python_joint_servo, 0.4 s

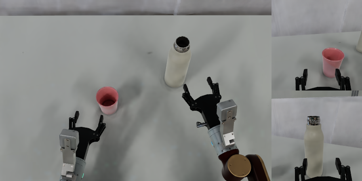R joints -3 7 -13 -100 5 4 5, 529 -106 135, 95 32 -2, 32 -95 2, 66. L joints 23 16 4 -113 -14 6 1, 445 208 78, 97 -16 -19, -16 -99 1, 66. Camera 86 64 1043, 42 1 -91, 2 -100 0
right.servo_j([-0.045, 0.127, -0.226, -1.749, 0.096, 0.072, 0.090])
right.gripper.move(0.066)
left.servo_j([0.393, 0.280, 0.076, -1.972, -0.242, 0.113, 0.010])
left.gripper.move(0.066)

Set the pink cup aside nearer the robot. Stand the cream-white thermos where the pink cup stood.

right.servo_j([0.033, 0.140, -0.281, -1.804, 0.140, 0.178, 0.033])
left.servo_j([0.378, 0.270, 0.129, -1.951, -0.209, 0.158, 0.029])
